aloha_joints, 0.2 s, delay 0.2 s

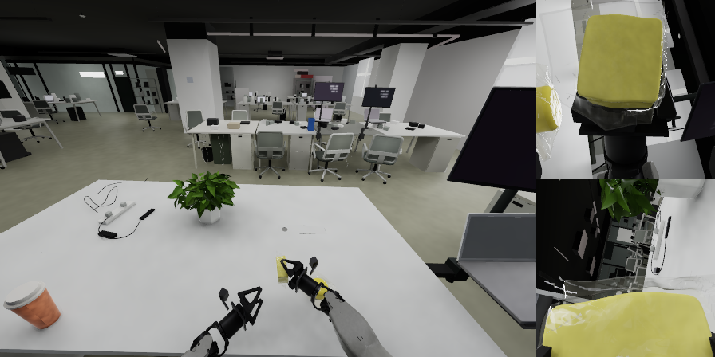R joints -13 -15 25 75 -92 -27 22, 665 -8 164, 65 76 10, 20 -4 -98, 67. L joints -4 24 -20 -90 96 26 25, 552 84 146, 67 -73 12, -17 0 98, 90. Torso joints -237. Base. Camera 147 59 821, 89 0 -45, 0 -100 1
[-0.073, 0.411, -0.344, -1.564, 1.682, 0.454, 0.428, 0.99, -0.221, -0.263, 0.436, 1.306, -1.606, -0.467, 0.384, 0.74, -0.237, 0.000, 0.000, 0.000]

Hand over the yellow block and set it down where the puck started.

[-0.055, 0.399, -0.350, -1.553, 1.681, 0.454, 0.422, 0.99, -0.204, -0.251, 0.410, 1.320, -1.647, -0.468, 0.357, 0.29, -0.237, 0.000, 0.000, 0.000]
